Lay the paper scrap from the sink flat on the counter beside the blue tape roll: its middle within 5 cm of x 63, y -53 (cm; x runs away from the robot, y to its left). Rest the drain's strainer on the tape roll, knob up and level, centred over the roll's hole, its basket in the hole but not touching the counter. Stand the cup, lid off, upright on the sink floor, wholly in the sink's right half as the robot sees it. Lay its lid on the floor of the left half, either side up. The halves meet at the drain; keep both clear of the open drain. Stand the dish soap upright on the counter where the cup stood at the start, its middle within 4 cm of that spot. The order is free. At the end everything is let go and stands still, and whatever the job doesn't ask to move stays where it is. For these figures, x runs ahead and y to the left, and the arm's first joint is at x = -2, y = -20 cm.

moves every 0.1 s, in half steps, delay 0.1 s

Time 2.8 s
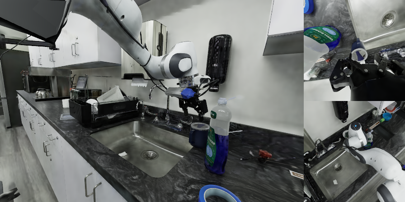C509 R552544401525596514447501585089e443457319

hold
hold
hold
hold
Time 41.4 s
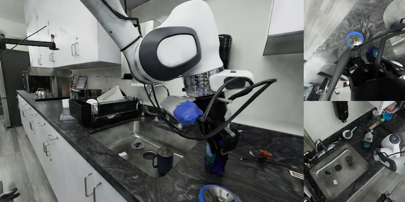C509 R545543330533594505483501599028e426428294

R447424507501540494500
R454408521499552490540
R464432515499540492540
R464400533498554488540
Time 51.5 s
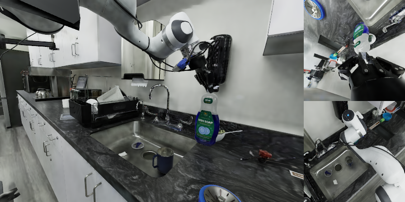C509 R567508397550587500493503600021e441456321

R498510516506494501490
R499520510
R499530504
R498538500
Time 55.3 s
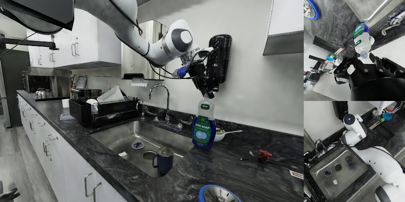C509 R567515399550587504490501600055e441456321

R500496502
R500494502
R484484500
R465474499
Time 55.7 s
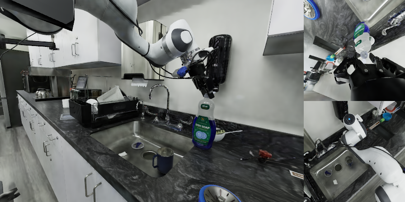C509 R567515399550587504490501600055e441456321

R426466502
R387462504
R349492519501496508500
R324524529502490512500
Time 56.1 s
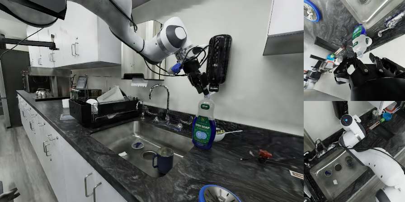C509 R559511403550587504490502599055e436451321

R319562531500486516500
R319586531499482518500
R326602528499478522511
R334608527499476522511
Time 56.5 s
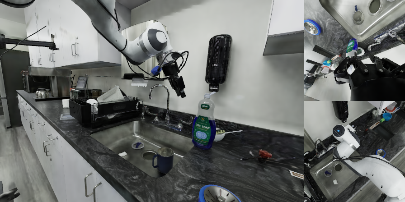C509 R534519411542590505483503598056e427442320

R342612526499474524508
R346616526498474527500
R350620527498472529500
R355622528498470529500
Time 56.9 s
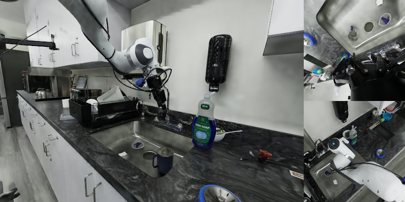C509 R511537417531595505471504596066e423441321

R363628531498470527500
R370636534496470527500
R376644536496470527500
R380646537495472525500
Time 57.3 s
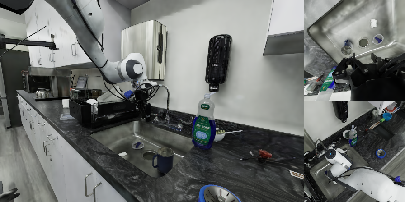C509 R493554420519598504459504591066e422443324

R384650536497474523500
R388652538497478521500
R398646536499482518500
R411638539500484516500
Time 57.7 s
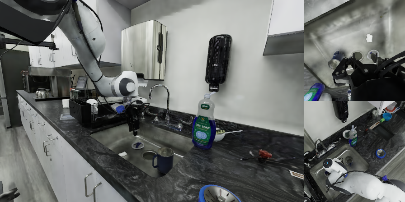C509 R472579424506600499446505584066e424452332

R428618536502490512500
R444600534505494507500
R464572529507498505500
R479552523506500503500
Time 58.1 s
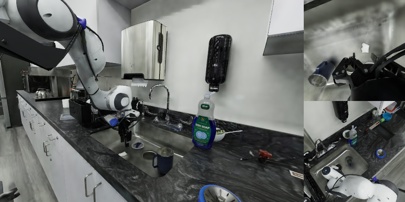C509 R460597427502600496440504580066e424462339

R493528519506502503500
R500512516506504503500
R502502514506504501500
R502500512506504501500
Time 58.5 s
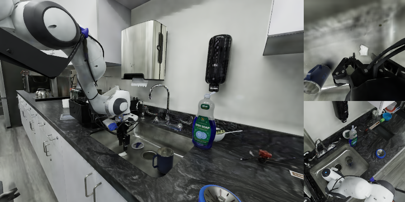C509 R458602428501600497440503580066e424466341

R499500510506504503500
R499502508505504503500
R501502506
R503502504
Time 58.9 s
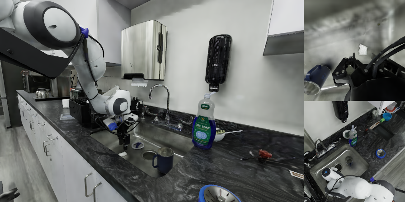C509 R458602429500600498441502581066e424466341

hold
hold
hold
hold
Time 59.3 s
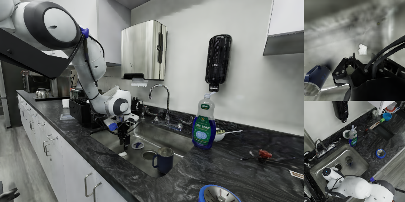C509 R458602429500600499441501581066e424466341

hold
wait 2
R494520503
R491538507
R489558510
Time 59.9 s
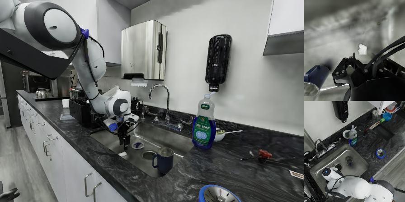C509 R458603430500600499441501581066e424467341

R491572511
R497566510
R501554510
R505536507
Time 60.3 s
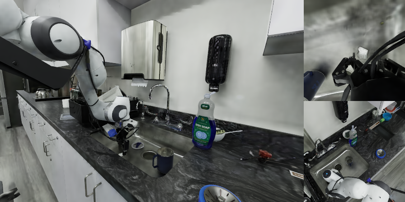C509 R456612430500600498440501580066e424473344

R505520507
R505508505
R503502506
R501500504
